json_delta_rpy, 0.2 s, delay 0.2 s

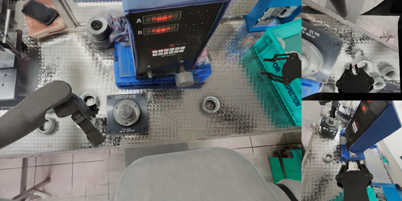R 338 -337 252, 43 79 -44, 82 -14 55, 32. L 291 258 48, 0 0 -100, -46 89 0, 10. Camera 131 43 756, 27 -3 -96, -12 -99 0

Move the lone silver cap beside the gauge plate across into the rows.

{"left": {"position": {"x": 1.3, "y": -0.2, "z": -9.6}, "rotation": {"roll": 0.0, "pitch": 0.3, "yaw": 0.1}, "grip": 0.00}}
